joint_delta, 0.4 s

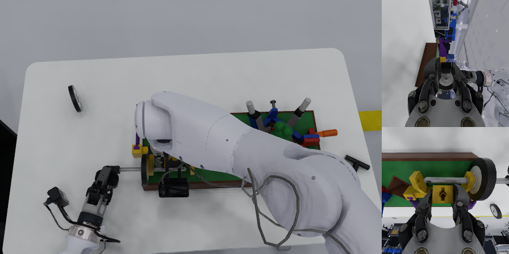R joints 4 -115 -49 -40 -103 -46 -48, 446 101 114, -1 0 -100, 4 100 0, 39. L joints 101 -39 -53 -93 -37 -35 13, 426 263 97, 95 -30 0, 0 1 100, 22. Camera 139 72 1019, 39 -2 -92, -6 -100 0

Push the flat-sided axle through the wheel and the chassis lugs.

R500500500500500500500461 L501495501494509505507478
